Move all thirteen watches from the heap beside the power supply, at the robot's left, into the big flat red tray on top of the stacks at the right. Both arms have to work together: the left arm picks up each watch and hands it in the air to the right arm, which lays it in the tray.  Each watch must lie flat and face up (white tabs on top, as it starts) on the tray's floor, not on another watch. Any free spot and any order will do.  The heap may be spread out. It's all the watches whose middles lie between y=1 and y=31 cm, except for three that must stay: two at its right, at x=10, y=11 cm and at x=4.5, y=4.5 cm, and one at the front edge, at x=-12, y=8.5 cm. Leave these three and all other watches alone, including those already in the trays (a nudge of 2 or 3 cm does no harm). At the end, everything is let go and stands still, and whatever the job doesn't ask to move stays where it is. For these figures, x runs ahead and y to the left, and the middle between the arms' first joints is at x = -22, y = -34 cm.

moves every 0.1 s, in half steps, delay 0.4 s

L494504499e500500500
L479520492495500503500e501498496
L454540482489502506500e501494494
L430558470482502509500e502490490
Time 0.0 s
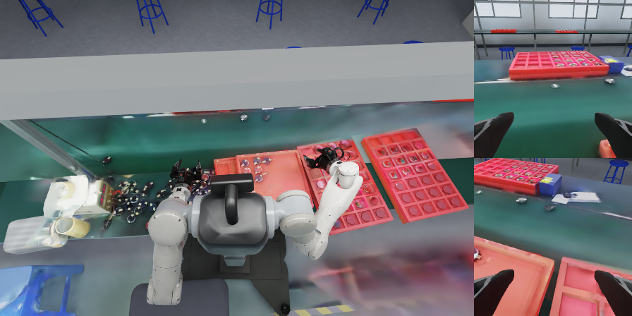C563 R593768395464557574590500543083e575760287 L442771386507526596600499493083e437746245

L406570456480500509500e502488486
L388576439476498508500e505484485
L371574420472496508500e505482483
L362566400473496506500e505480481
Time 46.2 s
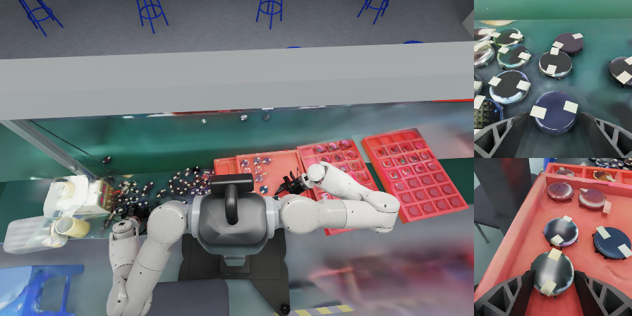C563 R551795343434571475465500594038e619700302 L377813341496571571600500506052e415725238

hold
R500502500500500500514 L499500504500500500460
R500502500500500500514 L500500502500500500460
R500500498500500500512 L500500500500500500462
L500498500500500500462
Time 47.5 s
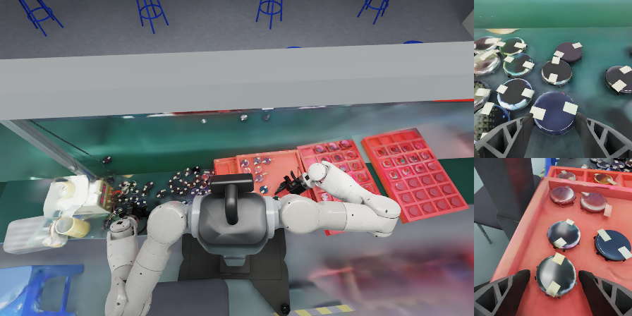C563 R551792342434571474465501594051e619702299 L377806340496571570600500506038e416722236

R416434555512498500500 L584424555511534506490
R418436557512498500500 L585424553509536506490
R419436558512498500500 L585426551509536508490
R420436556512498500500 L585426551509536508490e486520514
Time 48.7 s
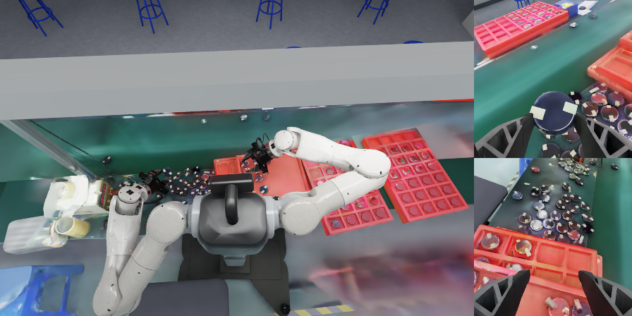C563 R508756372434574489466483592051e609681333 L420760366536561571582515445038e406719242

R408434542512500500500 L584426542511534506490
R407434535512500500500 L582428542509534506490
R415440522512500500500 L573438536509534508490
R425446514512500500500 L560446530511534508490
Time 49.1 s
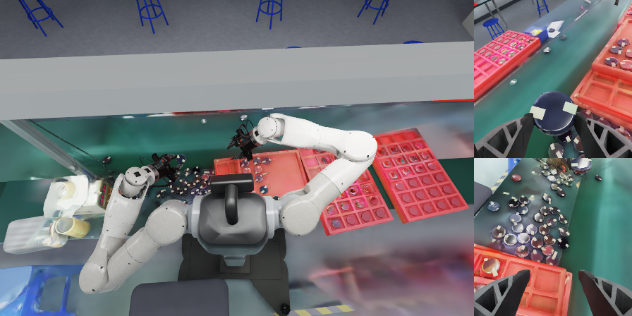C563 R488742383434575496466475591051e595671347 L440743377553558562562524425038e389717261

R442460505510500500500 L545460522507524505490
R456468499506500501500 L534474516504512503490
R472480497 L523484510
R482486499 L513490504
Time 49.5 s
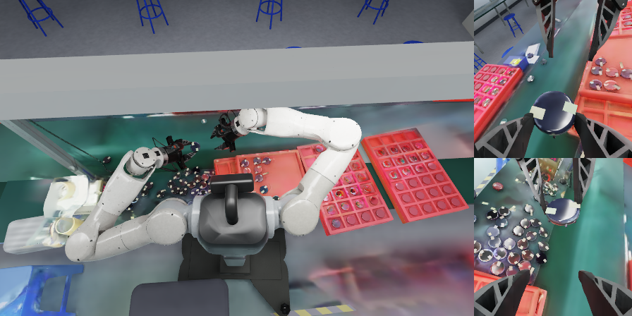C563 R473732388434575501466469589051e584665353 L455731383564557552542531415038e379709279

R494492501 L506496503
R498494502
R500496502
R500496502
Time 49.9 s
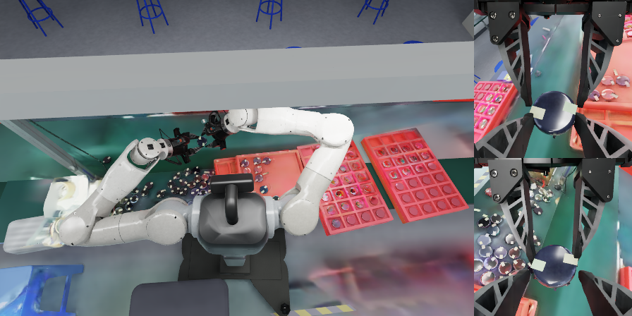C563 R465727387434575503466467588051e578662355 L461726386567556548535534413038e377702288

R500496502
hold
hold
hold
hold
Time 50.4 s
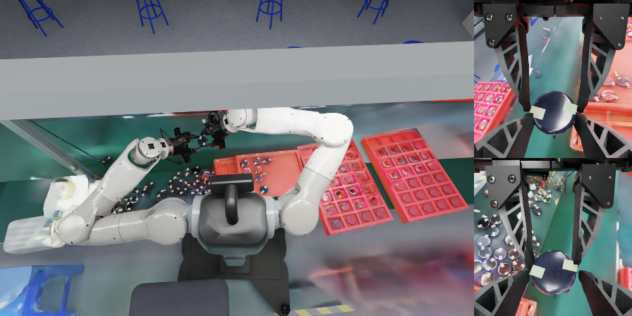C563 R465726387434575503466466588051e578662356 L462726386567556548535534413038e377701289

R500498500502500500460
R500498500502500500460
R500500498500500500462
R500500498500498500462
R500500498500498500462
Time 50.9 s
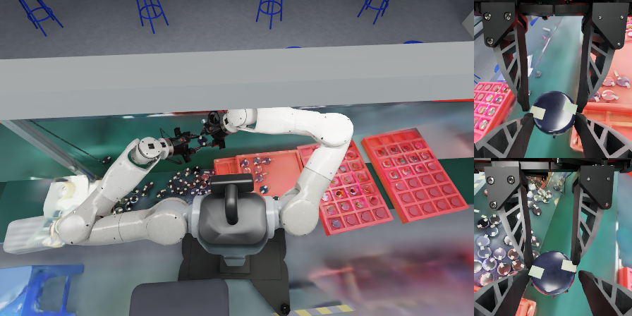C563 R464726387434575504466466588045e578662356 L462726386567556548535534413038e377701289

hold
L500500498500500500521
L498500498500500500521
L498500500500500500518
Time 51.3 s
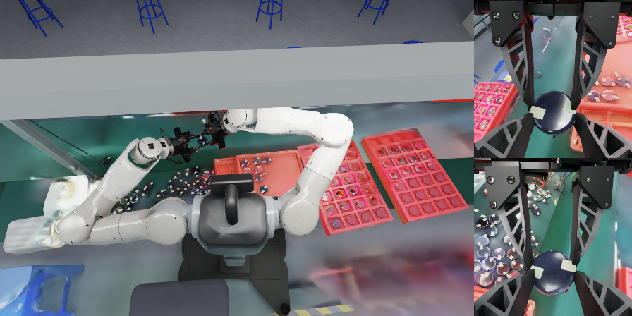C563 R465726388434575504466466587039e578661355 L462726386567556548535534413038e377701289

L500498500
hold
hold
hold
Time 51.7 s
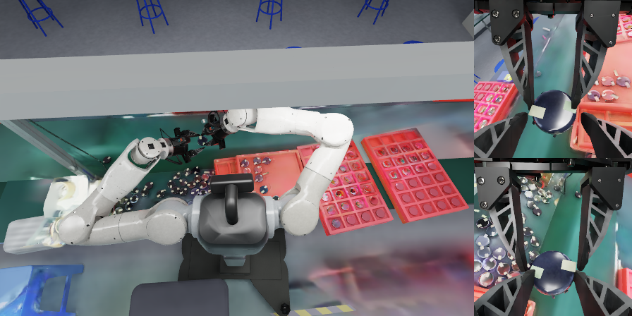C563 R464726387434575503466466587039e578662355 L462726386567556548535534413056e377701288

R511506510e506502499
R546524530498504500490e526512492
R594556556496510499490e552524482
R639588564492510499490e572538471
R679618548488510496490e586548459
R706644516483510495490e592558444
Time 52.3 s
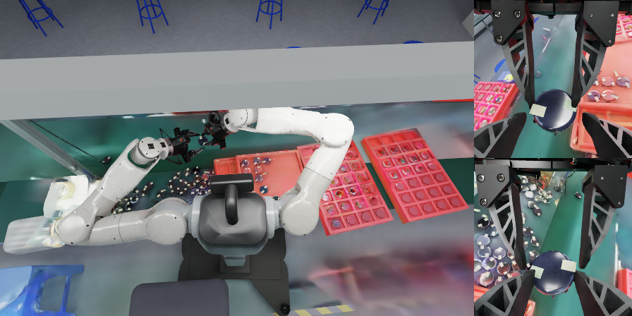C563 R466726388434575503465466587039e580662355 L462726386567556548535534413057e377701288

R714662469477506494490e590564432
R708668419472502495490e581566424
R683660376468498499490e570566418
R650642351467496503490e556562420
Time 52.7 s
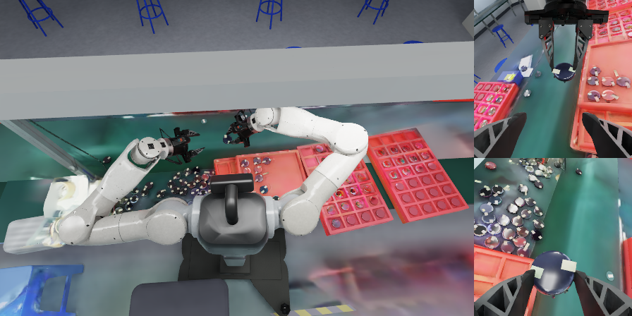C563 R496744398434575503469470590039e594670347 L462726386567556548535534413057e377701288

R610614348471496505490e542552428
R575580368475496504490e528538442
R540546415483496503490e514524466
R515518468494500501490e504510487
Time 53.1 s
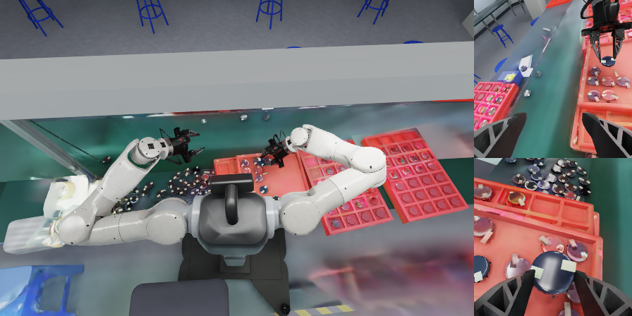C563 R536776380436575488467488594039e610683333 L462726386567556548535534413057e377701288

R503506492
hold
hold
hold
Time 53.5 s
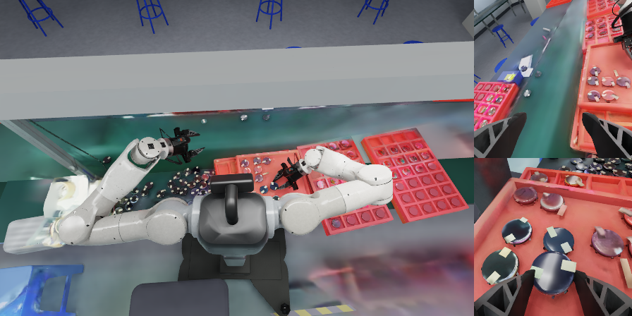C563 R549790358434571475465500594039e615690322 L462726386567556548535534413057e377701288

hold
L484508512498494498500e501506494
L433536538494478487500e504522474
L360584564488456476500e513542447
L290650556480436472500e523552423
L245710508473422477500e534552404
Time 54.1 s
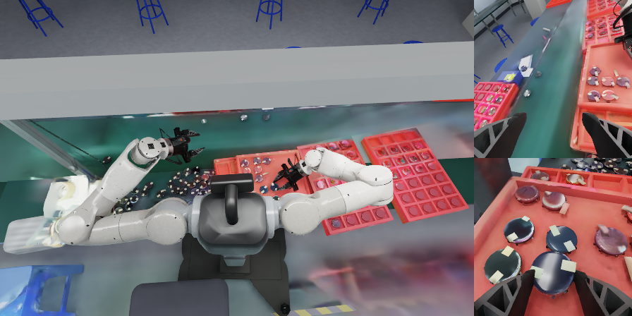C563 R549790358434571475465500594039e616690322 L461726386567556549535534413057e377703286

L338646485480452489500e524530439
L340664437477452492500e529522438
L296718375471436493500e545520414
L355674387472454495500e534512439
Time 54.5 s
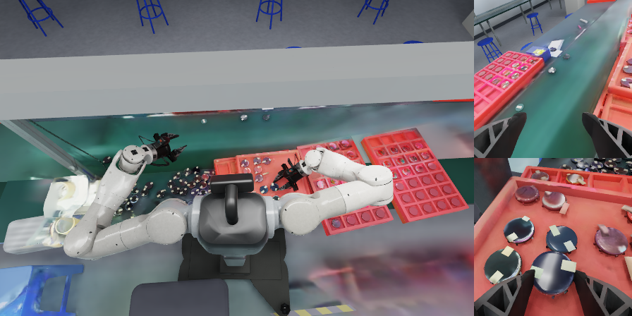C563 R549791358434571475465500594039e616690322 L430747396556551565567519428057e380709277

L391638374478464500500e531504450
L389640348477462502500e537502445
L412630348474466500500e534500451
L467544440491488503500e513498482
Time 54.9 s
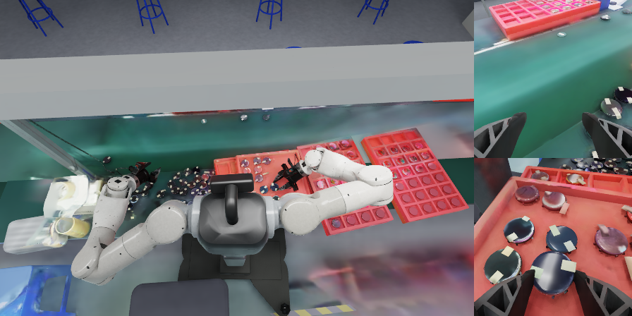C563 R549791358434571475465500594039e616690322 L394784380532561573590503457057e388715261

L492510487
L499504496
L499504494
L499504496
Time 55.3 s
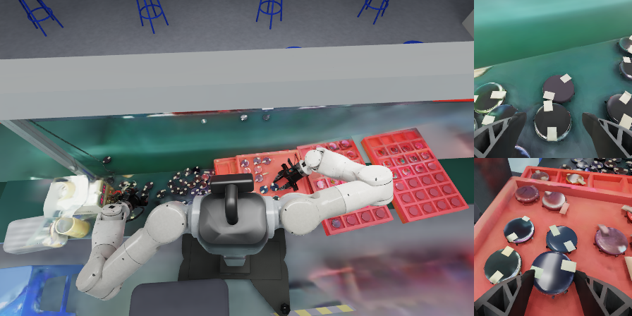C563 R549791358434571475465500594039e616690322 L376806356516570569597500477057e393716252

L499504496
L499502496
hold
hold
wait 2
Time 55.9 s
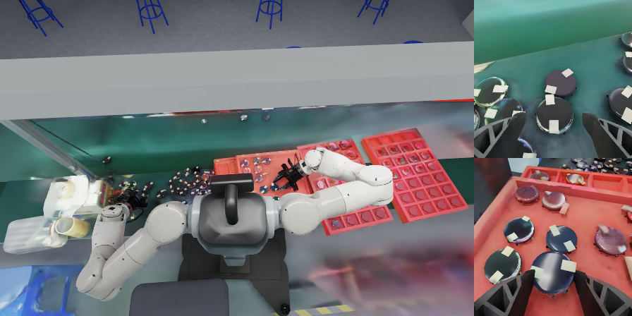C563 R549791358434571475465500594039e616690322 L376807355516571569597500478057e393715252

R500504500 L500504502500500500494
R500508500 L499508504500500500494
R502510500 L501510504
R502508500 L501508506
R502508502 L501510504
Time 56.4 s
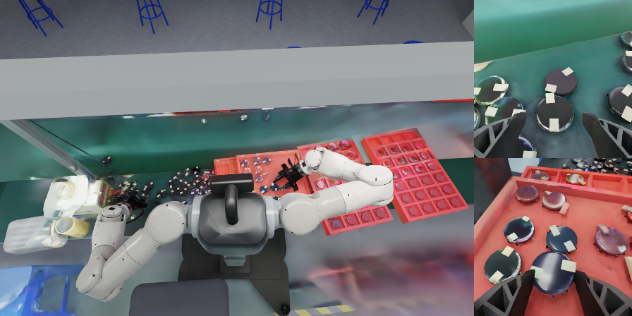C563 R549791358434571476465500594039e615690322 L375807355515571569598500478055e393716252

R500508502 L501508504
R500508500 L501508504
R500506500 L501508506
R502508502 L501508506
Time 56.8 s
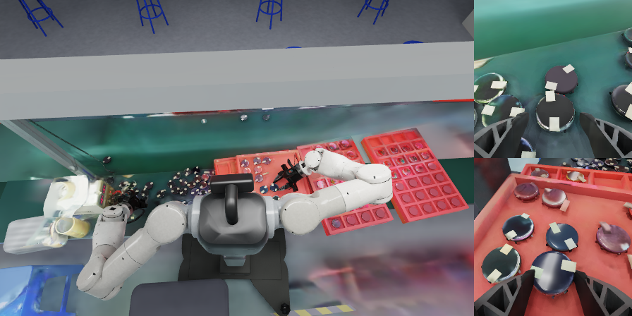C563 R549792358434571475465500594039e615690323 L376809355515571569598500478052e393716253

R502508502 L501508504
R500508500 L501508504
R500508500 L501508504
R502506502 L501506506
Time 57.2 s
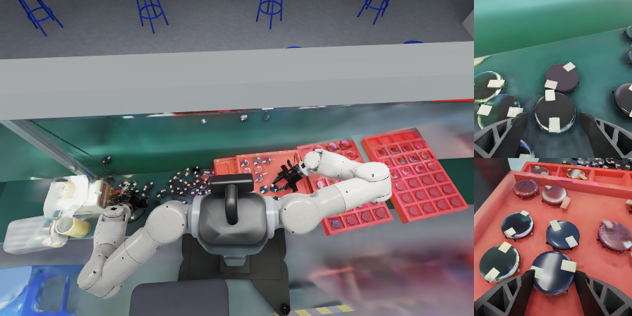C563 R549794358434571475465500594039e614690325 L376811356515571569598500478052e393717254

L499502504
hold
hold
hold
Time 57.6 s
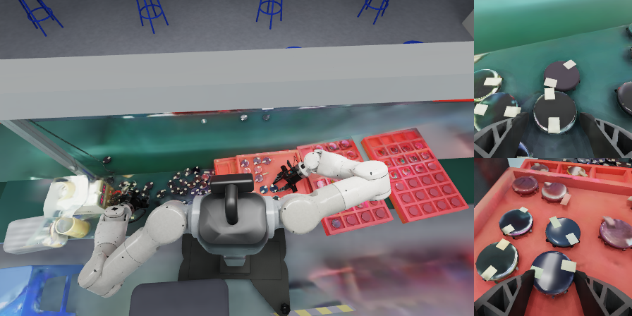C563 R549795358434571475465500594039e614690326 L376812356515571569598500478052e393718255

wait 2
R500500500500500500514 L502500502500500498460
R500502500500500500514 L502500502500500498460
R500500500500500500512 L502500500500500500461
L502500500500500500462
R500490500 L502488500500500500462
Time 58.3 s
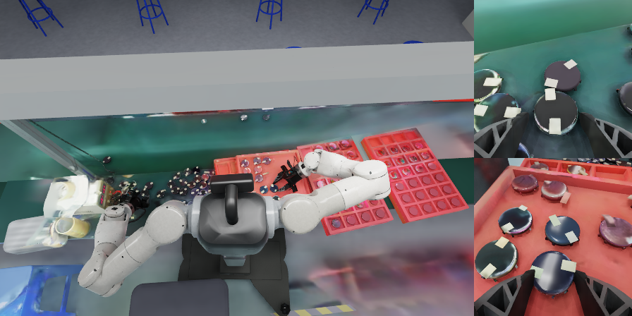C563 R549795358434571475465500594039e614690327 L376813357516571569598500478038e392718255

R500484498 L500478498
R500472500 L499454494
R502462500 L500436488
R480452509504500503500 L520422501502506500490
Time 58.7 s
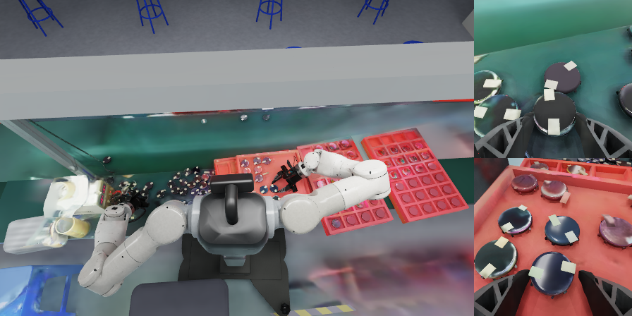C563 R549795358434571475465500594051e614690326 L376812357516571569598500478038e392718255

R459450515508500501500 L540416513504514503490
R433444525510498502500 L565420525508522503490e525504474
R416440533510498502500 L578428529510526504490e526518480
R411440538512498500500 L583428536513528504490
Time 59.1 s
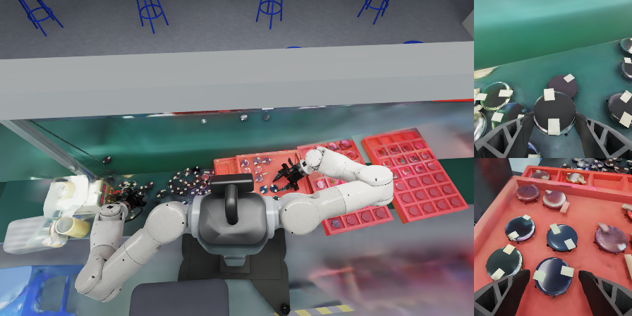C563 R549788359434571476466500594051e615689322 L376800356516571569597500477038e395714250

R413440536512498500500 L584428534512528504490
R413440536512498500500 L584432530510528504490
R413442536512498500500 L586430532511528506490e503520505
R413442536510498500500 L584432530511528506490e501526508
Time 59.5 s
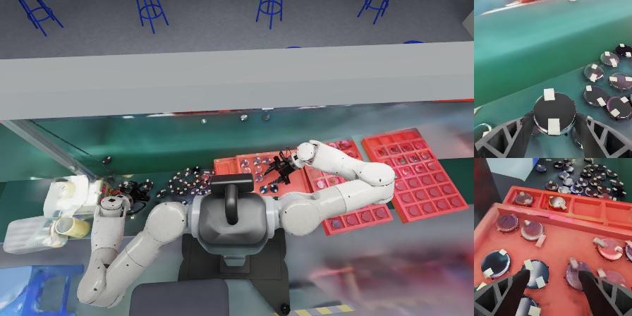C563 R535778364434572480466495594051e614686324 L389787361525568569593504462038e397713247

R415442537510498500500 L584426534512528504490
R413444536512498500500 L584428534509528506490
R413444536512498500500 L584428532511528506490
R413444534510498500500 L584430530512528504490
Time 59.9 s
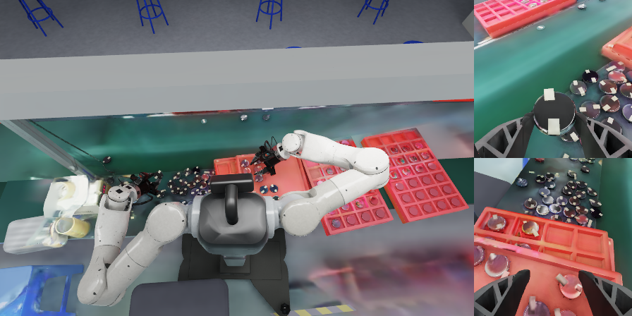C563 R518766372434574486466487593051e608679333 L406773367536564568583511445038e397714247

R413444536510500500500 L584430530510528504490
R412444532512500500500 L584430530511528506490
R410442530512498500500 L582430530511528506490
R407442523512498500500 L582430530511528506490
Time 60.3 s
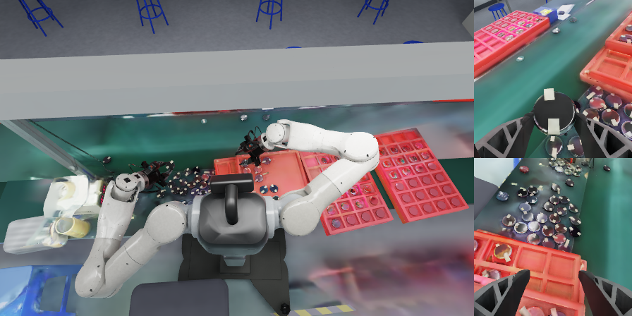C563 R498753381434574492466480592051e597670344 L424757374549560563568519430038e391714255

R407440523512500500500 L580430530511528506490
R417446511512500500500 L571438526511528506490
R426452506512500500500 L559448522511526506490
R445464499508500499500 L544462517508518503490
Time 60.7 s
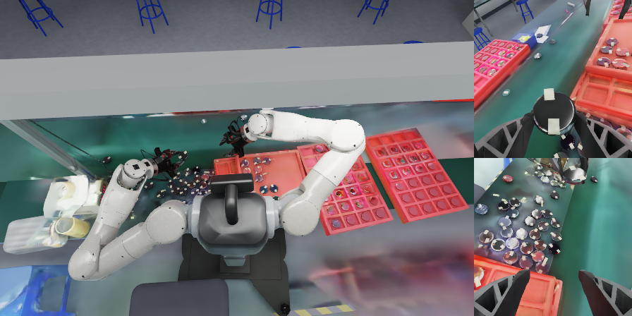C563 R482743386434575496466474590051e587664351 L440745380558558557554525420038e385712265

R458472495506500501500 L532472515504510501490
R474482496 L518482511
R484490497 L511490506
R494494501 L506496503
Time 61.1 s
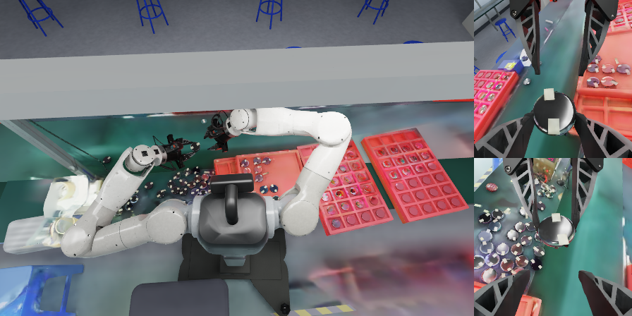C563 R466733388434575502466468588051e575659355 L454733384566557549537533413038e378706280

hold
hold
hold
hold
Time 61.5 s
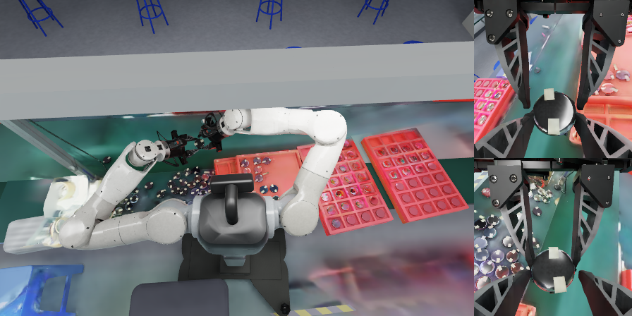C563 R461730387434575503466466588051e572657355 L458730386567556548534534412038e377702285

R500500502500500500460
R498500502500500500460
R498502500500500500462
R500500500500500500463
R500500500500500500463
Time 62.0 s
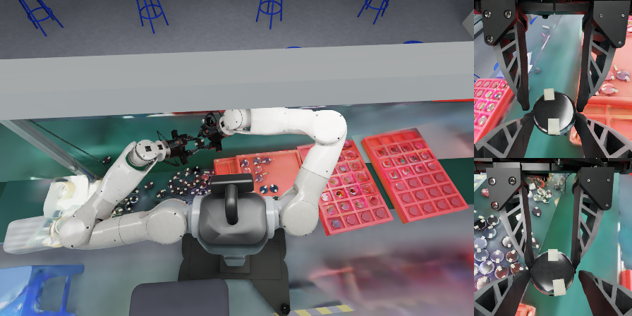C563 R461730387434575504466466588038e572657355 L458730386567556548534534412038e377702285

hold
L500498500500500500520
L500498498500500500520
L498500500500500500518
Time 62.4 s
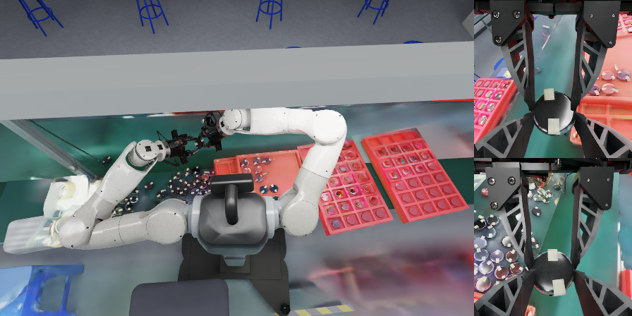C563 R461730387434575504466466588038e572657355 L458730386567556548534534412038e377702285

L496500501
L496500501
hold
hold
R509506508e504504501
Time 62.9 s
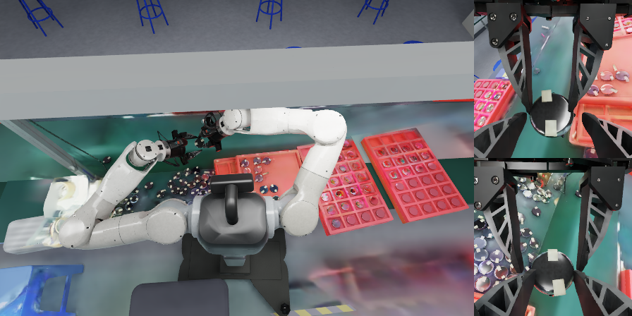C563 R461730387434575504466466588038e572657355 L458730386567556548534534412057e377702285

R534524528498502502490e518512501
R572552553493506503490e537524498
R614582568489508502490e554536495
R652608562486506502490e564546490
R684634541480506501490e572554484
R704652507476506498490e573558478
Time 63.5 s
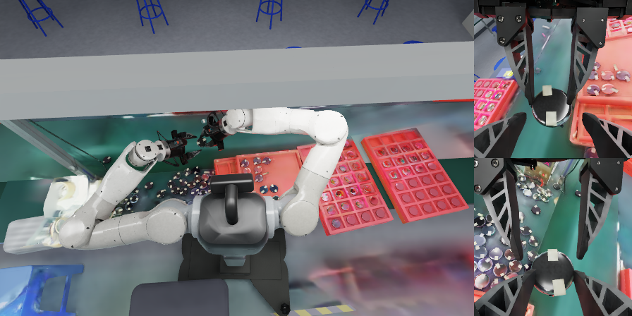C563 R467734392433574503467466588038e576660355 L458730386567556548534534412057e377702285

R712658466474502496490e572558469
R707652425472500495490e567556464
R689636398472498495490e559550461
R659610386474496496490e547542463
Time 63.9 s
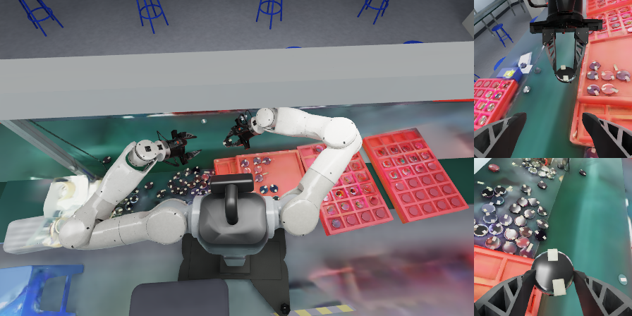C563 R501758400431572495469477592038e589669352 L458730386567556548534534412057e377702285

R618578400478498496490e534530469
R572544433486498500490e519518481
R529518472494500499490e507508493
R509506493
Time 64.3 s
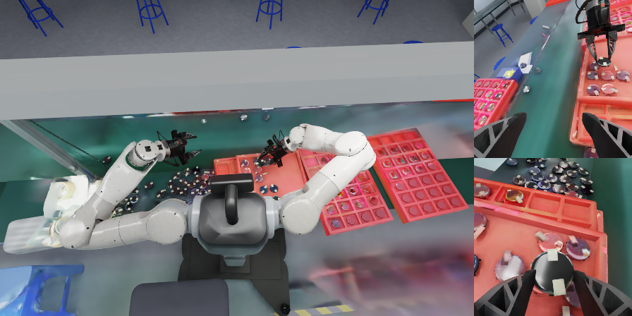C563 R535782384433572482466492594038e599678346 L458730386567556548534534412057e377702285

hold
hold
hold
L482506513499492496500e501506494
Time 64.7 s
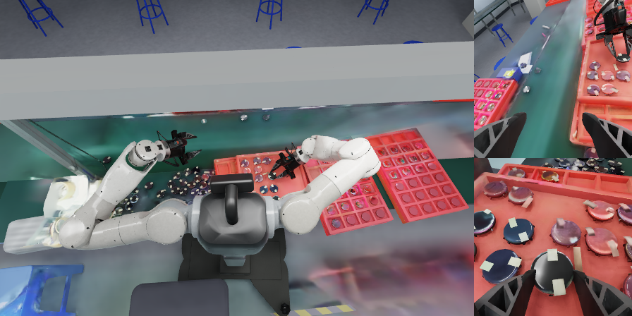C563 R547790373434571475465500594038e603682343 L458730386567556548534534412057e377702285

L423524546496466485500e507522471
L344560573494434475500e518542440
L266616567487408467500e530556416
L213678517479390466500e547562402
L321626491483432481500e532536440
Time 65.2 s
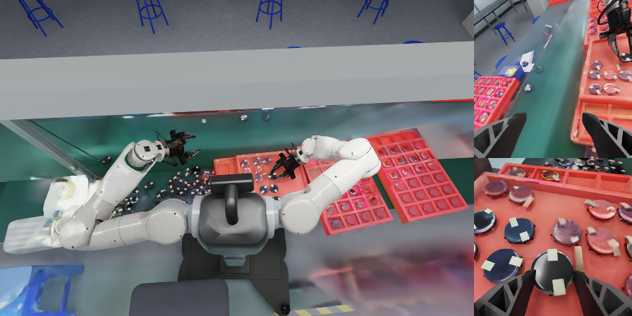C563 R547790373434571475465500594038e603682343 L454731388566555552541532415057e378704283

L326652439480432485500e538534441
L279710376472406483500e560542421
L350668390474436488500e544528444
L398638380479450492500e539518458
